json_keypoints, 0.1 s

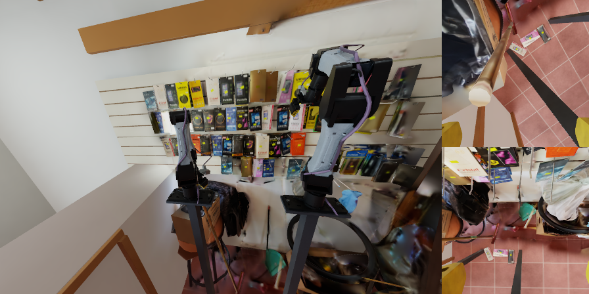R 277 -286 571, 49 2 -87, 2 -100 -1, 82. L 229 298 134, 1 -22 -97, -53 -83 18, 75. Camera -416 12 672, 91 18 -36, 16 -98 -7
{"right": {"points": [217.9, -288.9, 675.0, 276.1, -235.2, 571.2, 278.5, -337.6, 570.2]}, "left": {"points": [228.0, 324.5, 250.6, 204.3, 258.7, 142.3, 254.3, 337.0, 125.0]}}

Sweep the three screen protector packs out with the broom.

{"right": {"points": [218.0, -288.8, 675.0, 276.1, -234.7, 571.3, 278.4, -338.0, 570.2]}, "left": {"points": [225.9, 324.8, 251.6, 200.5, 258.4, 143.8, 250.6, 337.6, 125.4]}}
